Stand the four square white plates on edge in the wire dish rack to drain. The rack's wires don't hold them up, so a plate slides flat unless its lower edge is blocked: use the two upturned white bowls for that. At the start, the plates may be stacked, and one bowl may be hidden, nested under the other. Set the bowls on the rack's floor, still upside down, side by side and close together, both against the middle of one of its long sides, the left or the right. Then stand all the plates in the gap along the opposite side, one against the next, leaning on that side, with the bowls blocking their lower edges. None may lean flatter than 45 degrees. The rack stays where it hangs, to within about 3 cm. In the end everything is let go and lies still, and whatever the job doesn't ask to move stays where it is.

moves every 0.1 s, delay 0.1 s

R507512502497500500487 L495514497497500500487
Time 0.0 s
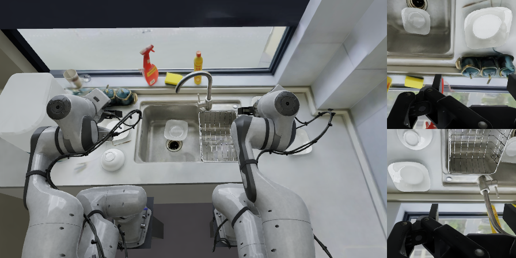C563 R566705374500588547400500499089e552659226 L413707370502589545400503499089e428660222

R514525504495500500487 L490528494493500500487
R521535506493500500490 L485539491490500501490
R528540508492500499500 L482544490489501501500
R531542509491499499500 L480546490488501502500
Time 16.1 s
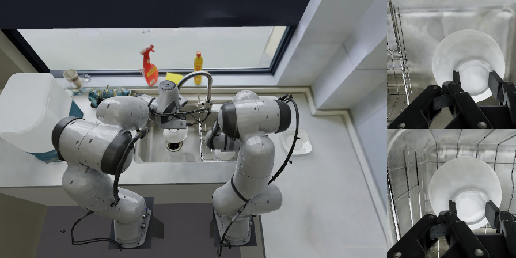C563 R552815380501600499400501497045e549650336 L478773389500600495400500501045e437637306

R501504499 L512499499498497500490
R501504499 L512499498498497500490
R501504499 L509499498498497500490
R501503499 L507499497498497501490
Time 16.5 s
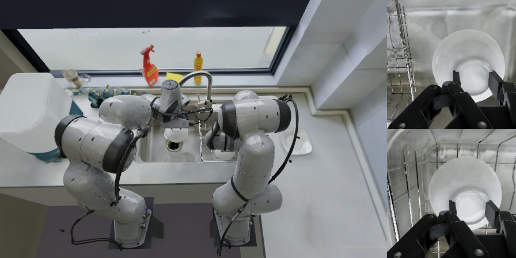C563 R552816380501600499400501497045e549650336 L480773390500600495400500501045e438637308

R502503499 L504498496498496501490
R502502499 L503498496498497501490
R502502498 L502498496498497501490
R501501498 L501498496498497501490
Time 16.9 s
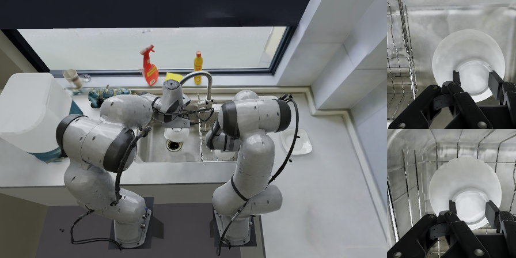C563 R553816380500600500400500498045e550651337 L481773390500600495400500500045e439637308

R500500498 L501498496498497501490
R499499498 L500498497
R499499498 L499499498
R500499498
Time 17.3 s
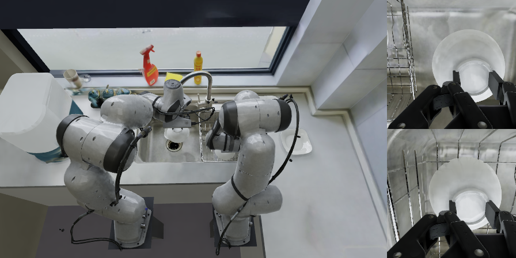C563 R553817380500600500400500498045e550651337 L482773389500600493400500498045e439637308

R500499498
R500499498
hold
hold
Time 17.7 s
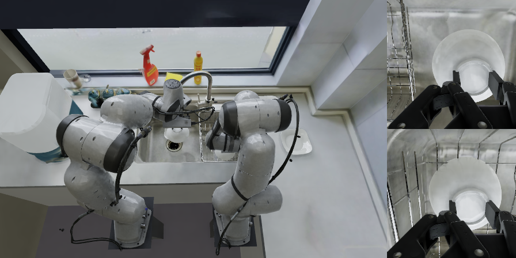C563 R553817380500600500400500498045e550651337 L481773389500600493400499498045e439637308

hold
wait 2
R500498500500500500530
R500498500500500500530
R500498500500500500530
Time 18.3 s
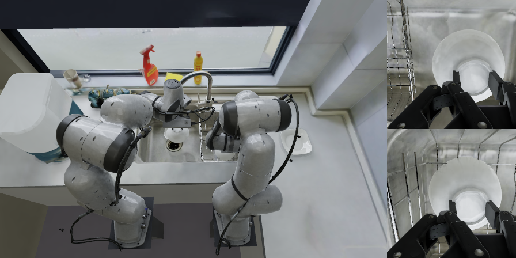C563 R553817380500600500400500498053e550651337 L481773389500600493400499498045e439637308

R500499500500500500522
R500500499499500500513
hold
hold
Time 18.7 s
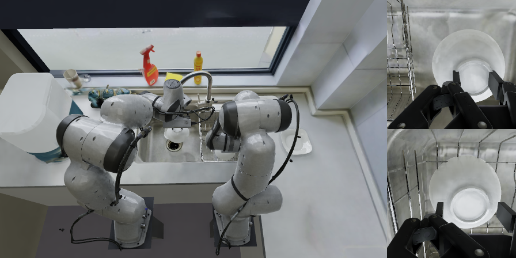C563 R553816380500600501400500498075e550651337 L482773389500600493400500497045e439637308

hold
hold
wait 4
R500485500
R500470501
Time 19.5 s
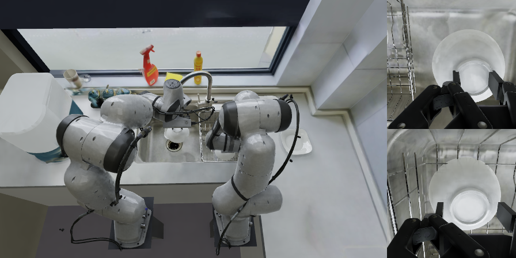C563 R553816379500600499400500498075e550649335 L482773389500600493400500498045e439637308

R500455502
R499459501
R500455499
R503454498
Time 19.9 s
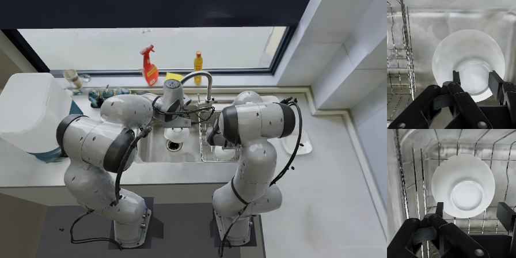C563 R553806381500600499400500497075e549644326 L482773389500600493400500498045e439637308

R506451498
R505461499
R513463504501502500464
R520467508501501499464
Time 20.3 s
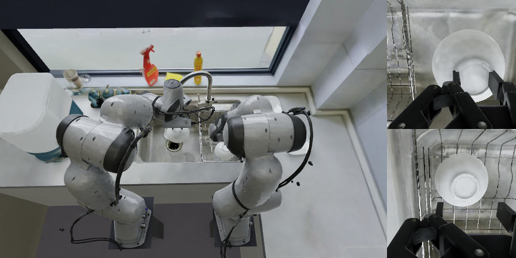C563 R554794382499600499400499497072e551638314 L482773389500600493400500498045e439637308

R528467513501501499468
R525474513501501498478
R531479518501500498487 L514500504
R537484522 L529501509
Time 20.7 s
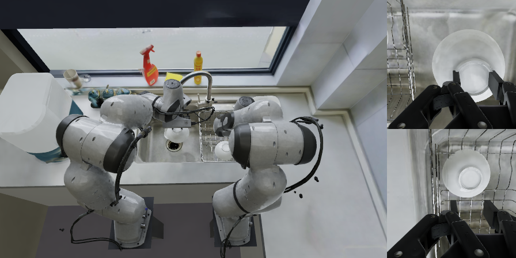C563 R560786384498600500400498499039e554636307 L482773389500600493400500498045e439637308

R544486527 L542501514
R538490523 L540503514
R540492525 L543507517
R541494526 L545509519
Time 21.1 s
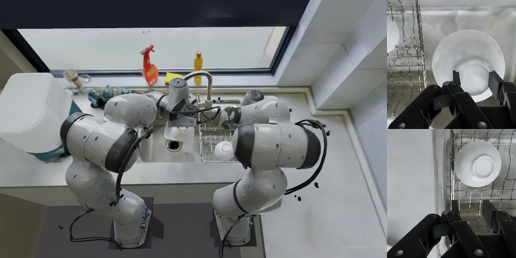C563 R569781390498600501400498499039e556635306 L491771391501600495400501500045e441639310

R545494530 L549510522
R539497526 L541510520
R540498527 L542510520
R541498528 L543510522
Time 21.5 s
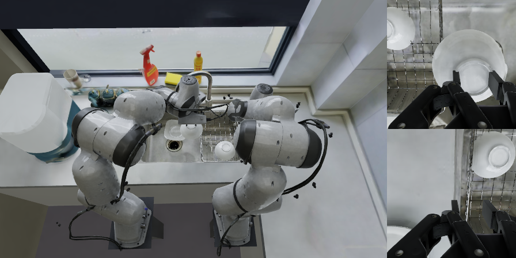C563 R579777396499600501400499498039e557636309 L503771395502600494400502499045e446642316

R545497531 L547510524
R538499527 L539510521
R539499528 L541511522
R540499529 L542511523500499503490
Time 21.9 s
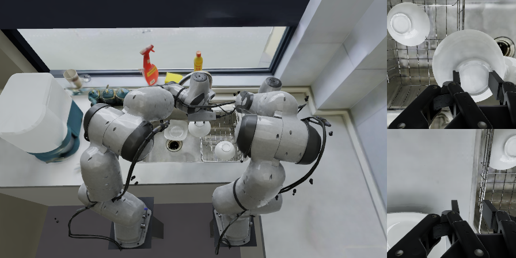C563 R588774402499600501400500498039e558638313 L514772398502600493400502499045e450646321

R545498532 L547511525500499503490
R539500527 L539511522500499503490
R540500528 L541512522500498503490
R541500529 L542513523500498503490
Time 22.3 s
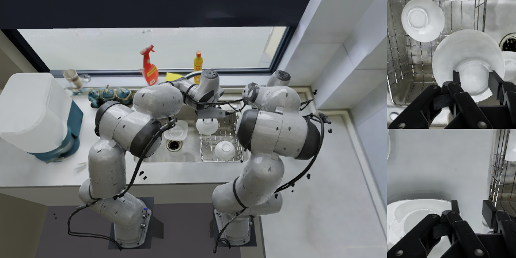C563 R598771409500600501400500498039e560639317 L526772402502600493400502500045e456651326

R545499532 L547513525500498503490
R539501527 L539513523500498503490
R541501528 L539519523500498503490
R543501529 L539524524501498503490
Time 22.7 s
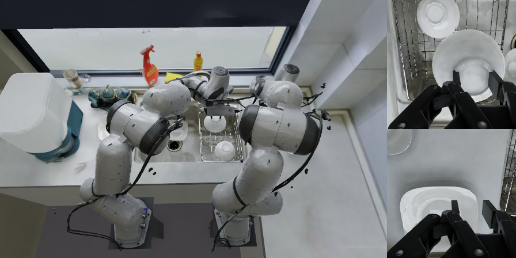C563 R607768415500600501400500498039e562642322 L537772406502600492400502500045e461657331

R547500532 L543528525501498503490
R540502528 L535526523501498503490
R529507521 L526537520501497503490
R517510515 L518547518501497503490
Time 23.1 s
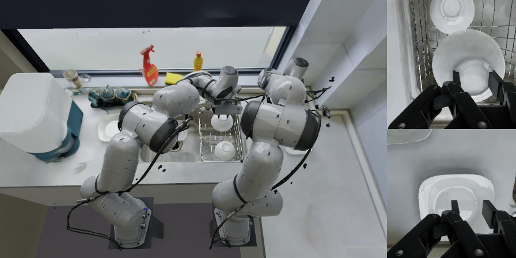C563 R617765421500600501400500498039e564645327 L547776409503600492400503501045e467665335

R511511510 L513555517501497503490
R508510508 L509548516502497503490
R508509507 L508550516503497502490
R508509507 L507552516504498501490
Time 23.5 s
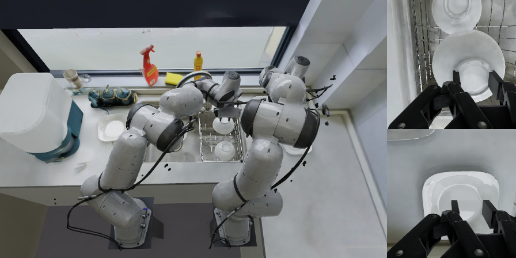C563 R617765422500600501400500498039e565646329 L549788409501599489400501500045e471673339

R507509506 L506556515504498501490
R506507505 L506549514504498501490
R503504503 L506548513504498501490
R501501502 L506544513504498501490
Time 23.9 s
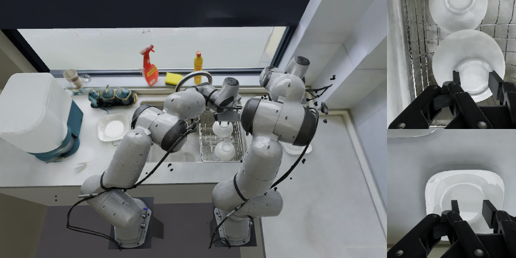C563 R619768424500600500400500498039e565648331 L550800410501599490400501500045e473679341

R499499501 L506541513504498501490
R498498500 L505538513504498501490
R498498499 L505534513504498501490
R498498498 L505530512504498501490
